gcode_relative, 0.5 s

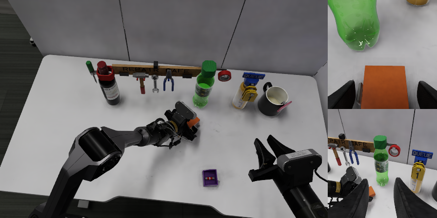R 237 -221 348, 89 37 -28, 37 -93 -5, 26. L 422 -56 30, 57 -51 -65, -66 -75 1, 69. Camera -4 -7 938, 46 5 -89, 12 -99 0

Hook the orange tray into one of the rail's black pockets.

T1 G91 G1 X0.0 Y0.0 Z0.0 A0.0 B0.0 C0.0 S26.4
T2 G91 G1 X0.1 Y0.1 Z-0.9 A0.1 B-0.4 C-0.1 S33.9
